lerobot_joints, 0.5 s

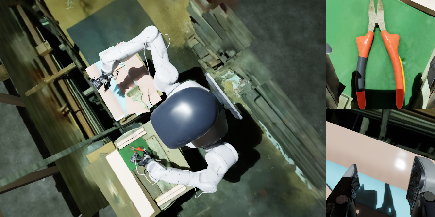R joints 28 23 -35 -97 -21 -30 24, 370 -530 195, 70 25 -67, 34 -94 0, 53. L joints 61 -60 -43 -97 55 -23 -43, 405 18 95, 29 -65 -70, -91 -41 1, 93. Camera 175 -4 1297, -9 -14 -99, -84 55 0
{"right_j1.pos": 27.8, "right_j2.pos": 22.6, "right_j3.pos": -34.9, "right_j4.pos": -96.7, "right_j5.pos": -20.6, "right_j6.pos": -29.9, "right_j7.pos": 24.0, "right_grip.pos": 44, "left_j1.pos": 60.7, "left_j2.pos": -60.3, "left_j3.pos": -43.3, "left_j4.pos": -96.9, "left_j5.pos": 54.8, "left_j6.pos": -22.9, "left_j7.pos": -43.4, "left_grip.pos": 77}

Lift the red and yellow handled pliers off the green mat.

{"right_j1.pos": 27.8, "right_j2.pos": 22.6, "right_j3.pos": -34.9, "right_j4.pos": -96.7, "right_j5.pos": -20.6, "right_j6.pos": -29.9, "right_j7.pos": 24.0, "right_grip.pos": 45, "left_j1.pos": 60.4, "left_j2.pos": -59.7, "left_j3.pos": -43.8, "left_j4.pos": -96.2, "left_j5.pos": 54.3, "left_j6.pos": -23.9, "left_j7.pos": -42.9, "left_grip.pos": 77}
